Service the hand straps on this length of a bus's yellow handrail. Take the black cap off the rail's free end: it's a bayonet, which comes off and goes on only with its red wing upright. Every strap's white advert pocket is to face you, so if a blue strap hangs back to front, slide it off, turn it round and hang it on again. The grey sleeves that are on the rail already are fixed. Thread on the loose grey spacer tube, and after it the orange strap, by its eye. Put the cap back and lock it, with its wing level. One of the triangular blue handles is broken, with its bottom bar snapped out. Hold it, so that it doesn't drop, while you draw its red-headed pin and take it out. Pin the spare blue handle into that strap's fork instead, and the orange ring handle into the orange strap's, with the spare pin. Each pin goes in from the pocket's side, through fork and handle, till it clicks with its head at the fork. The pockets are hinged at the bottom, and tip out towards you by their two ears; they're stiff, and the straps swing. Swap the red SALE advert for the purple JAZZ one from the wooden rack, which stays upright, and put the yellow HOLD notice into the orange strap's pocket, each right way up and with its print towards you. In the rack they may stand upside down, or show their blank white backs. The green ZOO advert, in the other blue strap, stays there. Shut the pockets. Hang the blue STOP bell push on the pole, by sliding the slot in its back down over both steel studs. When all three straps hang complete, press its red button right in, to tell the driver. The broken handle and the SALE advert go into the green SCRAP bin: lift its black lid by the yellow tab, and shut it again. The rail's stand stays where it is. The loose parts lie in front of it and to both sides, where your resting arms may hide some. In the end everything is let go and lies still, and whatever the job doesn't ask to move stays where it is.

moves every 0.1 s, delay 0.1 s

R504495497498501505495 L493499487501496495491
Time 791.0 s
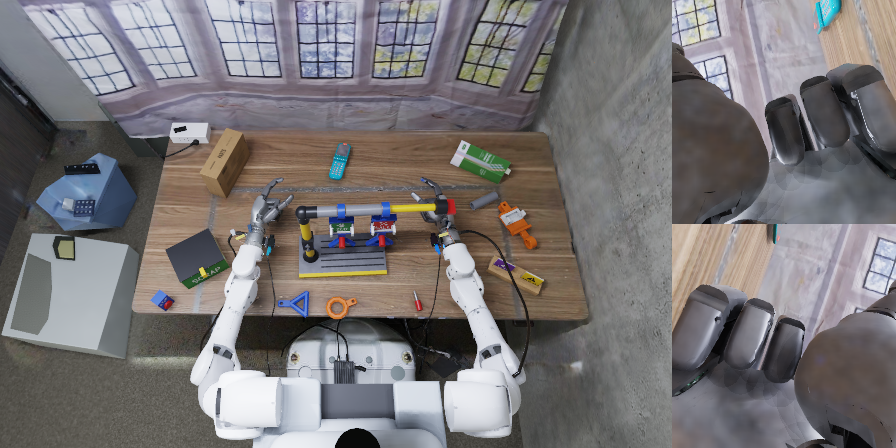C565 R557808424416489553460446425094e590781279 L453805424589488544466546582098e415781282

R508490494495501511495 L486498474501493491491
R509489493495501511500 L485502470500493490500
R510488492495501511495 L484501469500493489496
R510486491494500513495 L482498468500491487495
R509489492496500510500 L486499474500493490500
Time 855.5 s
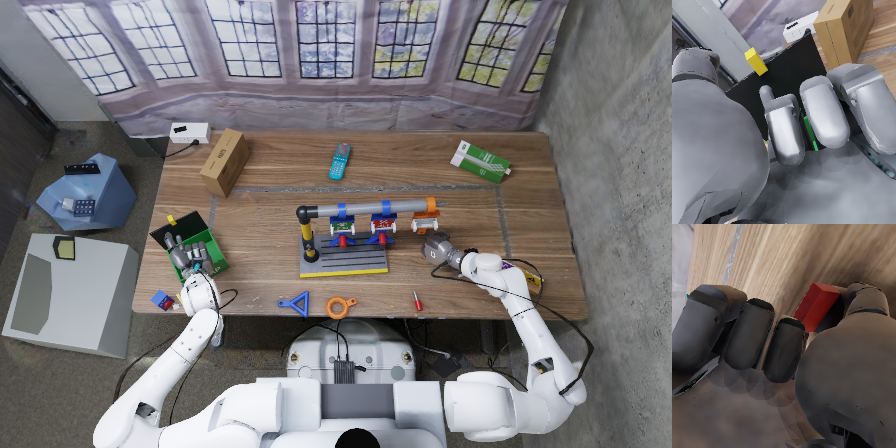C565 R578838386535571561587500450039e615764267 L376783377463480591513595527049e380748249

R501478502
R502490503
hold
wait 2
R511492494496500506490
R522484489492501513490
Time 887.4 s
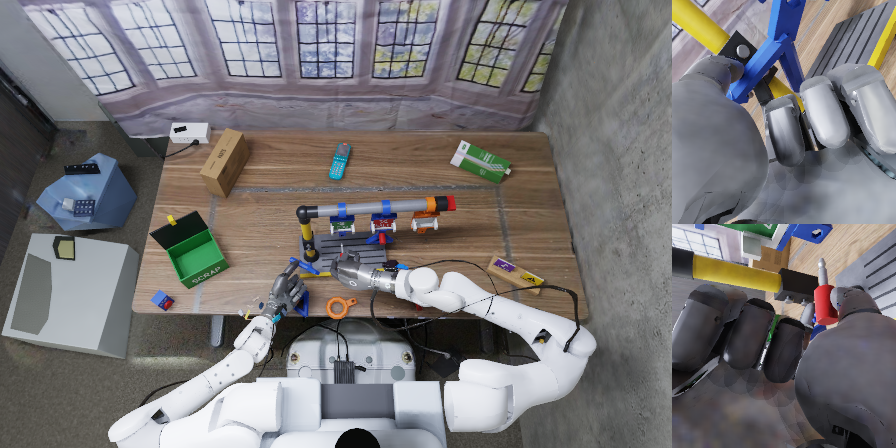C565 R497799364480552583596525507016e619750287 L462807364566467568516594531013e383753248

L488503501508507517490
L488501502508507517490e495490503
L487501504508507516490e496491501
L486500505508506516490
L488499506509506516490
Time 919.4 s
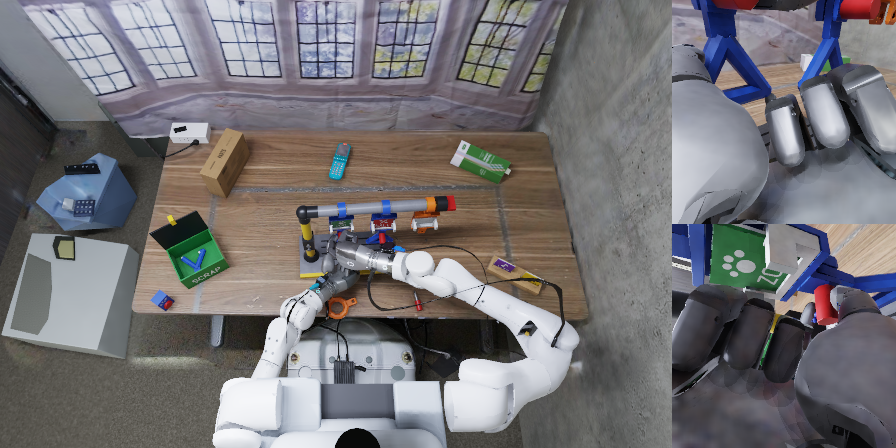C565 R496799380479543588596527509015e614755291 L498814384526456586581558505070e431789248

R509497512502503499490 L504501497
R508497512502503499490 L504501497
R508497512502503499490 L504501497
R508497512502503499490 L504501497
R506498506502502500490 L504501497
R505500499501502500490 L504501497
R505500500501502500524 L504501497500501500516
R503499502501501500524 L502501498500501500516
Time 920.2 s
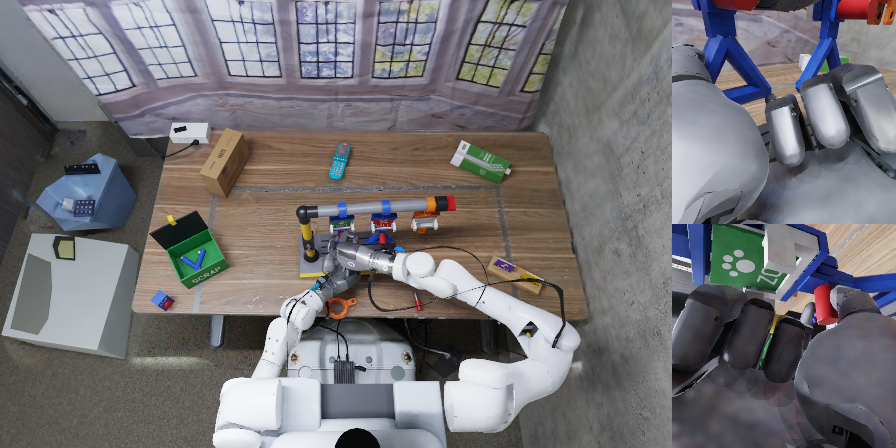C565 R497799380480543588596527508016e614755291 L499814383527456586581558504070e431789248

R502499502501501500517 L501500499500500500516
R501500501 L498500501
L498500501
hold
hold
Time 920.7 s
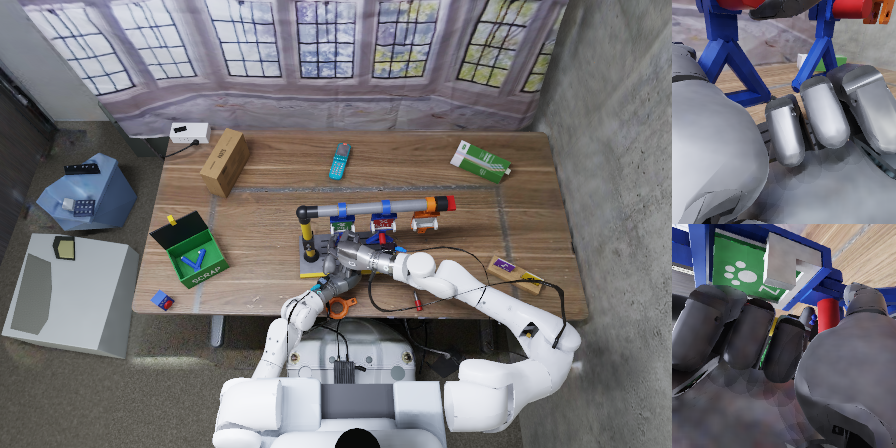C565 R497798381481542589596527508034e614755290 L499814383527456586581558504081e431789248

R502497492 L497504492
R503493485 L495507486
R503492483 L495510484
R501495490 L496506491
R501497492 L497504493
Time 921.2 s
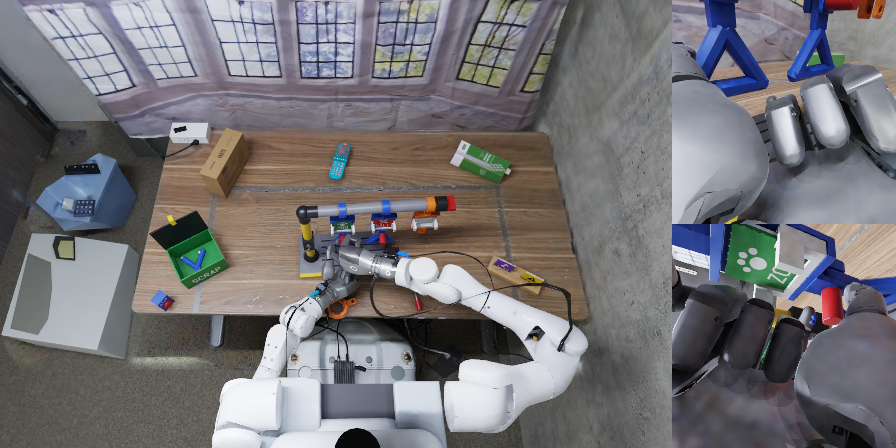C565 R498796376481542589596527507034e617753288 L498817378527457586581558504081e430788244

R501496491 L497503493
R501496491 L497504492
R501496492 L497504492
R501497493 L497504493
R501496493 L497504493
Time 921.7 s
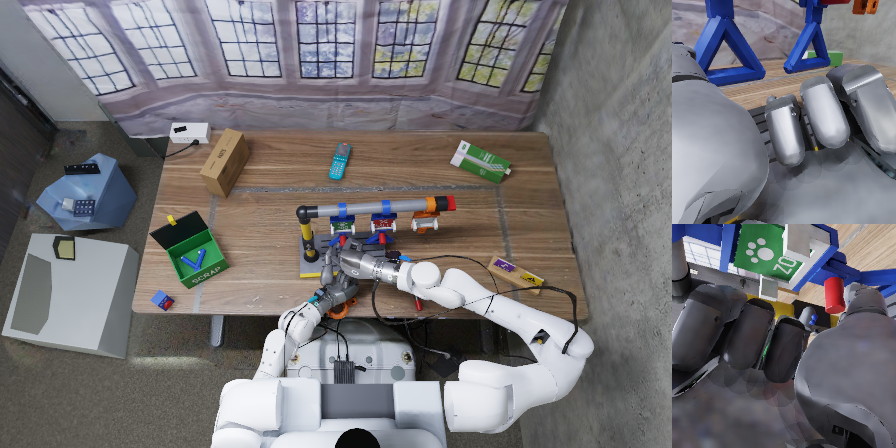C565 R499795373481542589596527507034e618751286 L497818375527456586581558504081e429788242

R501496493 L497503494
R501498496 L498502496
R500499498
hold
hold
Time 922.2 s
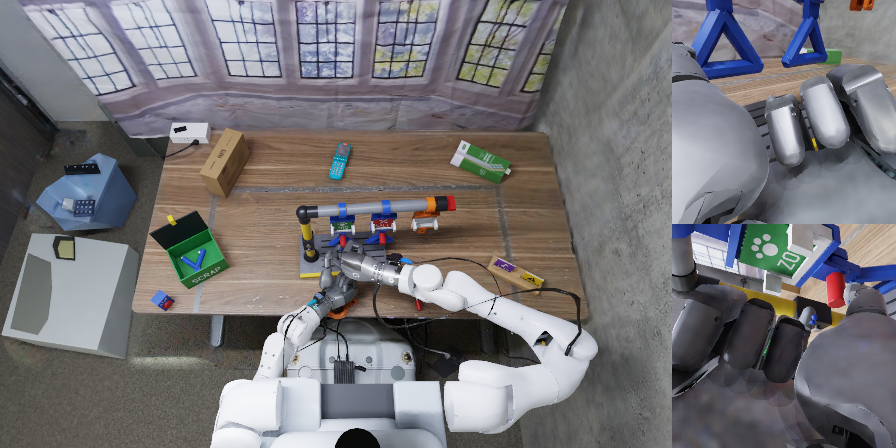C565 R499794371481542589596527507034e619750285 L496819373527456586581558504081e428787239

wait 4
L490493491502499502500
L481485482503497505500
L476483477503496506500
L471487481503495508500
L466493487503494510500
L464495490503493510500
